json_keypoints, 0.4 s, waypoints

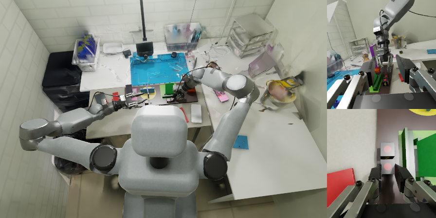R 530 -63 29, -8 49 -87, 99 16 0, 24. L 438 116 194, 37 -93 6, -92 -37 -12, 37. Camera -187 -14 1140, 50 1 -87, 4 -100 1
{"right": {"points": [540.1, -122.4, 133.2, 508.7, -66.9, 29.2, 552.1, -59.7, 29.3]}, "left": {"points": [394.0, 227.4, 187.5, 412.4, 105.6, 191.0, 464.3, 126.8, 197.9]}}

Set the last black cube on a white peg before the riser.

{"right": {"points": [540.5, -122.7, 132.4, 503.5, -68.1, 28.4, 558.2, -59.1, 28.4]}, "left": {"points": [394.0, 227.3, 187.7, 412.2, 105.4, 191.3, 464.7, 126.8, 198.2]}}
